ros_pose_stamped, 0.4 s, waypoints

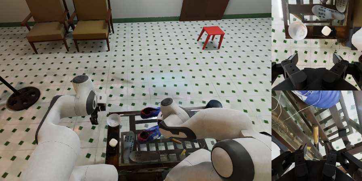R 273 -260 117, -16 -27 -95, 86 -50 0, 47. L 332 237 304, 0 0 -100, -100 0 0, 85. Camera -118 11 1061, 65 -2 -76, -6 -100 -2
right_pose: {position: {x: 0.2733, y: -0.2600, z: 0.1175}, orientation: {x: 0.856, y: 0.491, z: -0.138, w: 0.081}}
right_gripper: {position: 0.0468}
left_pose: {position: {x: 0.3325, y: 0.2373, z: 0.3038}, orientation: {x: 0.707, y: -0.707, z: -0.003, w: 0.001}}
left_gripper: {position: 0.0849}

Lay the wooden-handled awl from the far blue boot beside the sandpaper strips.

right_pose: {position: {x: 0.2731, y: -0.2593, z: 0.1243}, orientation: {x: 0.856, y: 0.492, z: -0.141, w: 0.079}}
right_gripper: {position: 0.0465}
